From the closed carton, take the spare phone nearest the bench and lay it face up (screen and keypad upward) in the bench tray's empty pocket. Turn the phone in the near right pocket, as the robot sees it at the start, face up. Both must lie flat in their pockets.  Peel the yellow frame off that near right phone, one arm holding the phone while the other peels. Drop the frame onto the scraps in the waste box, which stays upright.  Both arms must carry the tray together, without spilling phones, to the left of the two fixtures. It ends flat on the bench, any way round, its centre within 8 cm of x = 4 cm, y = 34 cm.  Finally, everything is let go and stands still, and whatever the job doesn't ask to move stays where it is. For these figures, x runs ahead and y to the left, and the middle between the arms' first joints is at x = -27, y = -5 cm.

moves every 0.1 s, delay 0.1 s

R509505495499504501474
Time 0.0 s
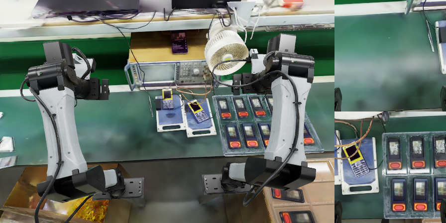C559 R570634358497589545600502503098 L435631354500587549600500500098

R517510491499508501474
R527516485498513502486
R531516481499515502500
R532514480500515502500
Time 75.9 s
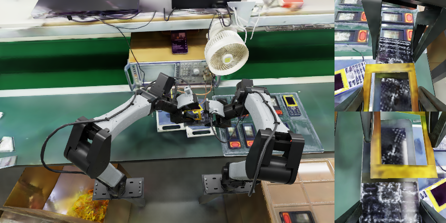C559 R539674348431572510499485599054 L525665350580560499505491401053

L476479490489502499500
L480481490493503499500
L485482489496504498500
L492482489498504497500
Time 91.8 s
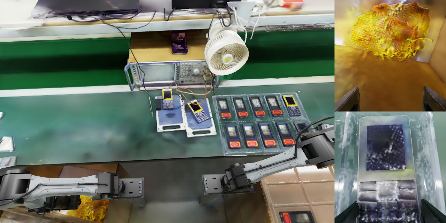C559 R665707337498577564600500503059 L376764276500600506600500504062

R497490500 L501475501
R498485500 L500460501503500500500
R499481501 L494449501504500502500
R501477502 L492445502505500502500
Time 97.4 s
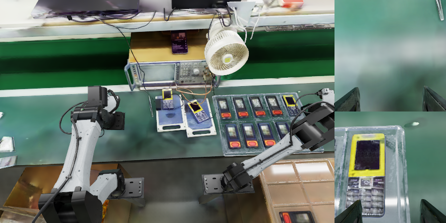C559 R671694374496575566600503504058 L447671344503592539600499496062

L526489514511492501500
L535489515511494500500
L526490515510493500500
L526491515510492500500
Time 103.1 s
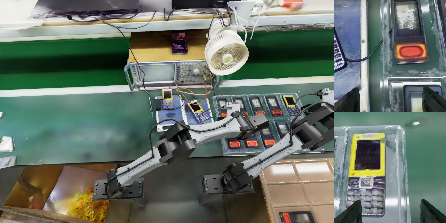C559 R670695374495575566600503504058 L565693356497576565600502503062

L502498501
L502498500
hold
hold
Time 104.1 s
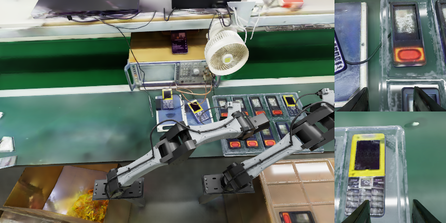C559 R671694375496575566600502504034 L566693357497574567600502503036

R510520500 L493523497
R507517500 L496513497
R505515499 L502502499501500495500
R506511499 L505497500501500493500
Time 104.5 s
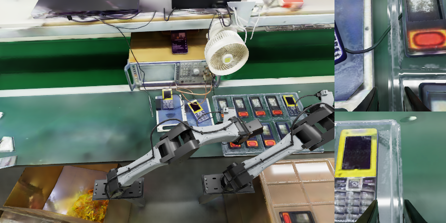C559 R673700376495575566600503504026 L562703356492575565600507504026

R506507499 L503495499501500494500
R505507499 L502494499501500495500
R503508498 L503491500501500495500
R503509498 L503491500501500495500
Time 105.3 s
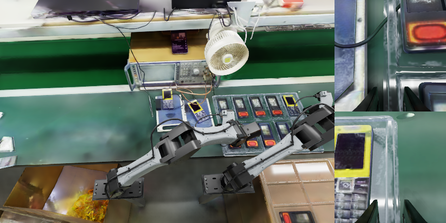C559 R674702376495575566600502505026 L563707356495575566600504504026

R499518496 L500500499
R500514497
R501511497 L499498499
R501510497 L499498499
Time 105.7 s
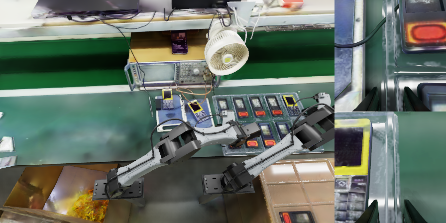C559 R674705376495575566600502505026 L563707356495574567600503504026

R500509496 L499498499
R500508497 L499498499
R500507497 L499498499
R500506497 L499498499
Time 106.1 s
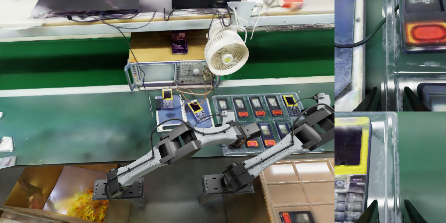C559 R674705376495575566600502505026 L563707356495574567600503504026

R500505497 L500498499
R500504498 L500498498
R500502499 L500498498
L500498498
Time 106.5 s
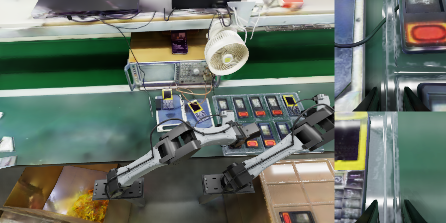C559 R674707375495575566600502504026 L563707356496574567600502504026

L500498498
L500498499
L500498500
R500500500501499500474 L499498500500500500474
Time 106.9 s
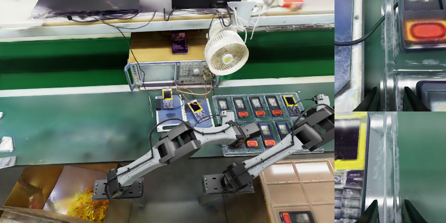C559 R674707375495575566600503504026 L564707355497575566600501504026

R500500500501499500474 L499498500501500500474
R500499500500499499490 L498498501501500501490
R500499500500500499490 L498498501501500501490
R500500500500500499490 L498498501501500501490
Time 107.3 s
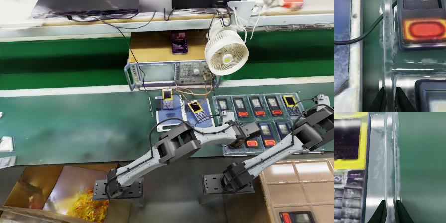C559 R674707375495575566600503504010 L564707355498575566600500503011

R500500500 L498498501
L498498501
L498498501
L498498501
L499498501
L499498501
L499498501
L499498501
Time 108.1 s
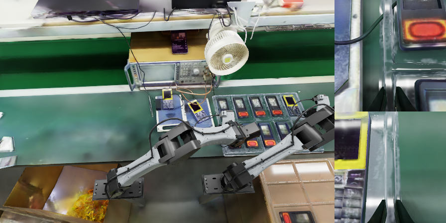C559 R674707375495575566600502504010 L564707355498575566600500503011

L499498501
L499498501
L499498501
L499498501
hold
R501497500 L500496501
R501494500 L500493501
R501485499 L499484500
R501477498 L499476500
R500459495 L498458497
R499441492 L498441494
R499422489 L498427491
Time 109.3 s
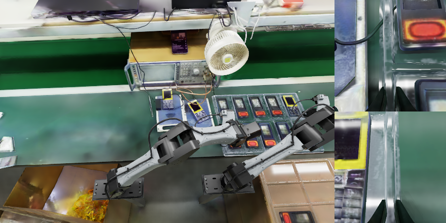C559 R673706374493576564600505505010 L563704354496576564600502503011

R503426493503500496490 L500440495503499498490
R505412491505500494490 L502437493504499496490
R506424495506500493490 L503454497504499496490
R498418494507500493490 L495446498504499496490
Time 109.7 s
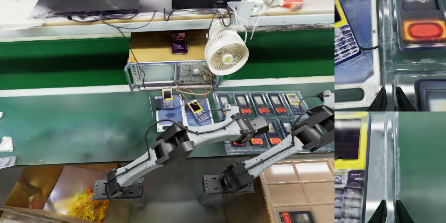C559 R672696371491579561600508505010 L562689351495577563600504503011

R489413494507501494490 L486438498504499497490
R490422496507501494490 L488446500504499497490
R481415498507501494490 L479441502504500497490
R488430501507501493490 L485457505504499497490
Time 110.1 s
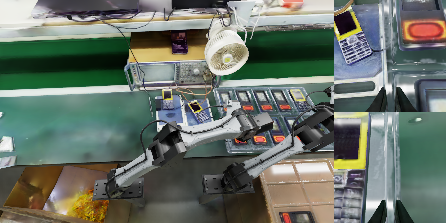C559 R669684369490579561600508505010 L559677348496577563600504502010

R479428502507501494490 L476453506504500497490
R471436504507501494490 L469458508504500498490
R464440505507501495490 L461461509504499498490
R464443507507501494490 L461464510504499498490
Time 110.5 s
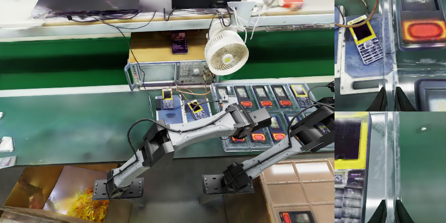C559 R662673366491579560600508505010 L551667347497577564600503502010

R466449508508502493490 L462473511504499497490
R466459507508502493490 L461483511504500498490
R464465506508502492490 L460489510504500498490
R478466507508502492490 L475490511504500497490
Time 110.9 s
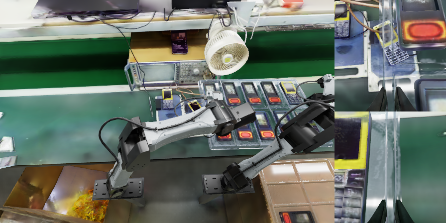C559 R646667366489579560599509506010 L536661346496577564600503502010

R478465508508502492490 L475490512504500497490
R476465509509502492490 L472492512504500498490
R468468508508502492490 L464494510504500498490
R476466508509502492490 L472491511504499497490
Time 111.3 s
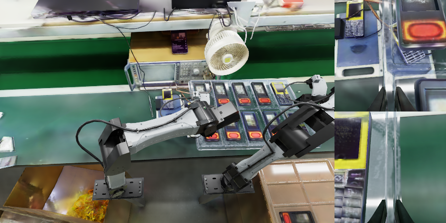C559 R635667365490580559599509505010 L525661345497577563600503502010

R475465509509502492490 L471490512505499498490
R474468509509502492490 L470492512504500498490
R468470509509502492490 L464494511504499498490
R477468510509502492490 L473492511504499498490
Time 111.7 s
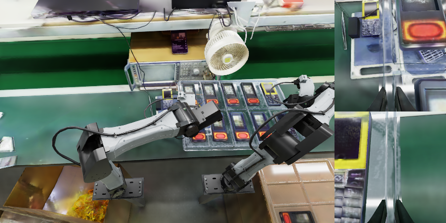C559 R623666364490580559599509505010 L513660345497578563600502502010

R477467510510502493490 L473491511505499498490
R476469510510502492490 L472493512505499498490
R469472509509502493490 L465495511504499498490
R477470510509502493490 L473493511504499499490
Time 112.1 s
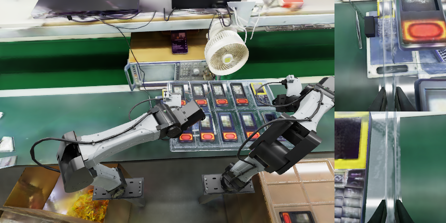C559 R611665364490580559600508505010 L501660344497578563600502502010

R478469511510502493490 L473492512505499499490
R475472510510502493490 L472493513505499499490
R468474509509502493490 L464495512504499499490
R477471510510502493490 L472492512505499499490
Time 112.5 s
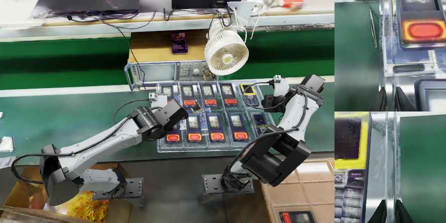C559 R599665363491581558600508505010 L489660343497578563600502502010

R478470511510502493490 L473491513505500499490
R475472511510502494490 L472492514505500499490
R469474511510502494490 L464493513505500499490
R478473511511502494490 L473491513506500499490
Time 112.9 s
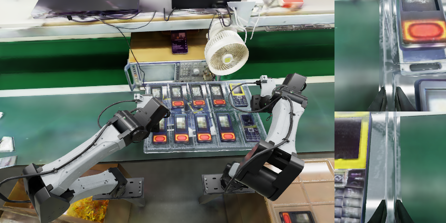C559 R587664363491581558600507506010 L477661343497578562600501503010

R478472511511503494490 L474489514506500500490
R476473512511502494490 L472490516506500500490
R468473513511502494490 L464491515506500500490
R478472512512503495490 L474489515507501499490
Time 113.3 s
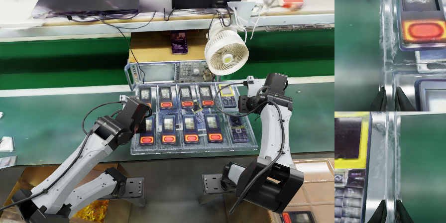C559 R575665362491582557600506507010 L465661341497579561600501504010

R479471512512503495490 L474487517507501500490
R475472512512503495490 L472486519507502500490
R468472512512504495490 L464487519507502499490
R478471512513504495490 L473486519508502500490
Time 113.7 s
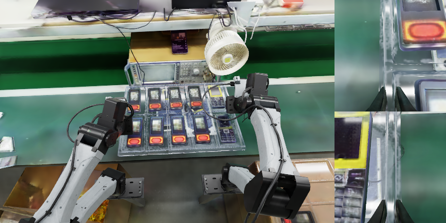C559 R563665361491583556600506508010 L453662340496580560600501505010

R479470512513504495490 L474484521509503500490
R476470512513504496490 L472483524510504499490
R469471513513505496490 L464482525510504499490
R479471514513505496490 L473481525511505500490
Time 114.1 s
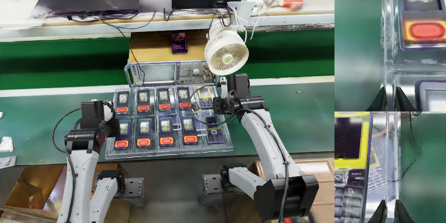C559 R551665361492583556599504509010 L442663338495581558600500508010

R478471515513506497490 L473480528512506500490
R474471515512506498490 L468478529513506500490
R465470516513506498490 L459477530514506501490
R475468517513506499490 L469474531515507501490
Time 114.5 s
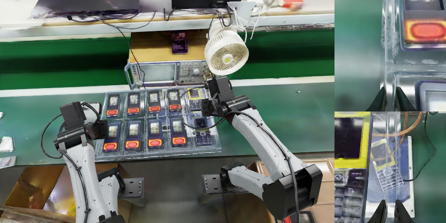C559 R541666359494583556599500510010 L431665336495583556600499510010

R473468518514506501490 L467471533516507502490
R469468518514506502490 L462470534517507503490
R461469520514505502490 L454471533518506503490
R471470519514506502490 L464471533518507503490
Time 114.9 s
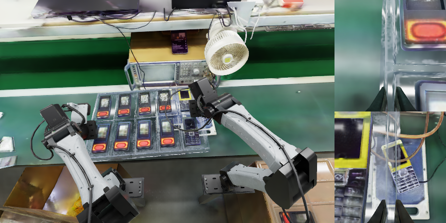C559 R530666359496583556599498510010 L421666336496584554599498510010

R471474519514506503490 L464474535518507503490
R468476519514506503490 L460477535519507503490
R460479521514505504490 L452480536519507503490
R470477520513505504490 L463478534519507503490
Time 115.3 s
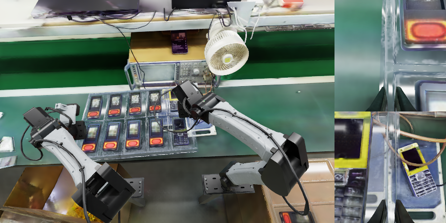C559 R519668360497582558599496510010 L410668336497584554599497510011

R471480520513506504490 L464480535519507504490
R469482520513505504490 L461482536519506504490
R460487522513505504490 L452487537519506504490
R468485520512505504490 L461484536518506504490
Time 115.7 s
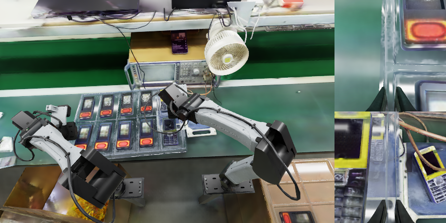C559 R510671361497580559599496510010 L400672338497583555599497510011

R469485520512505504490 L462486535519506504490
R468486520512505504490 L460488536519506504490
R460491522512505504490 L453493537519506503490
R467489520511505504490 L460490535518506504490
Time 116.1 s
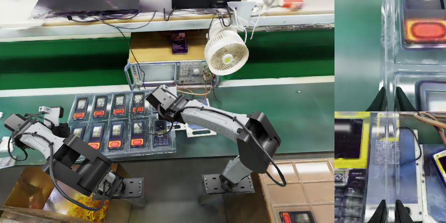C559 R500676363498579561599495509010 L391676339497583556599497510010

R467490520511504504490 L460490534518506504490
R466490520511504504490 L459491535519506504490
R459493522512504504490 L452495536519506504490
R467491519511504504490 L460493533519505503490
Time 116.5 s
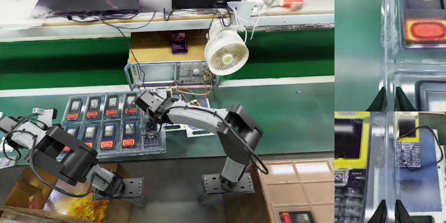C559 R490682365498579562599495509010 L381682342497582557600497509010

R468492518511504504490 L460494533518505503490
R466491519511504504490 L458493534518506503490
R458494521511504504490 L451497535519505504490
R466492518510504503490 L459495531518505504490
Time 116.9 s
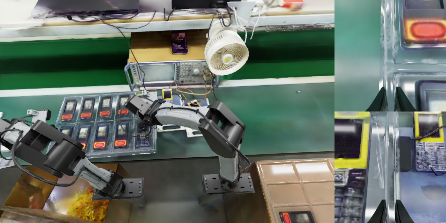C559 R480688367497577563600496509010 L371687344498582558600497508010

R467494516509504503490 L460497529518505504490
R466494516509504503490 L458497532518505504490
R462497518510504503490 L454499534518505503490
R465502515509504503490 L457505531517505503490
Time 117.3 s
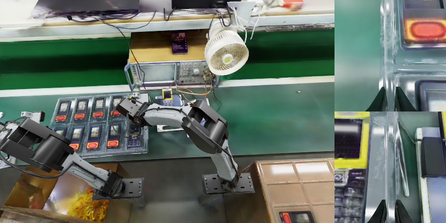C559 R470694369497577564600496509010 L361693346497581559600497509010

R470504513508504503490 L462508528516505503490
R480495511508504503490 L472500525516504503490
R486493511508504503490 L479498524517504503490
R490493510508503503490 L483497523517504503490
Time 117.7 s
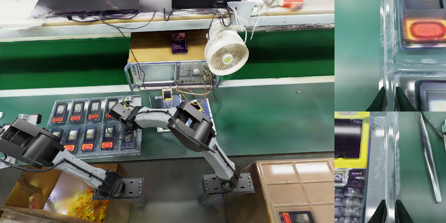C559 R463701370497576565600496508010 L353700347498581559600497508010

R490495511508503503490 L483500523517504503490
R491498510508503502490 L484503523516504503490
R493498509507503502490 L486504522516504503490
R494497508507503502490 L487503521516504503490
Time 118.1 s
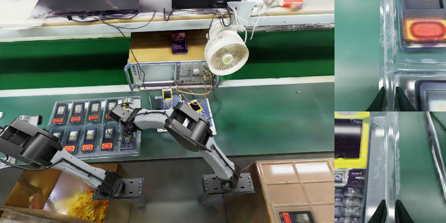C559 R462705370497576565600497508010 L352704347498580560600497508010

R496494508507503502490 L489500520516503502490
R496493506505503502490 L489499519514503502490
R496494504503503502490 L489500516512503503490
R496497502501503502490 L489502514510504503490
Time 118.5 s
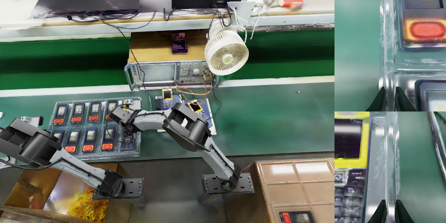C559 R461707371497575566600497508010 L352706348498580561600497507010

R496499500500503502490 L489504513509503502490
R496501499499503502490 L489506512508503502490
R496500499499503502490 L489506512508503502490
R496500499499503502490 L489505512508503502490
R496500500499503502490 L489505512508503502490
R496500500499503502490 L489505512508503502490
R496500500499503502490 L489505512508503502490
R496499500499502502490 L489504512507503502490
R497499500 L490503510507502502490
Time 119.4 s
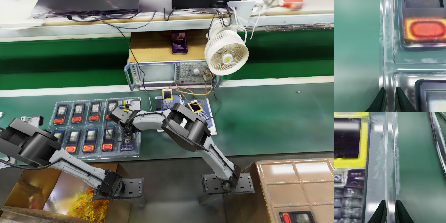C559 R461707371499575566600496506010 L351707348499579562600497506010

R498496500 L492500509506502503490
R498496500 L492499508505501503490
R498497500 L492500508505501503490
R498497500 L493499508505501503490
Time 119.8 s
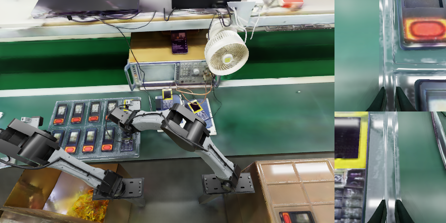C559 R461708370499575566600497506010 L351707349500578563600496505010

R498497500 L493499507504501503490
R498497500 L493500507504501503490
R499497501 L493500507504500503490
R499497501 L493499507503500503490
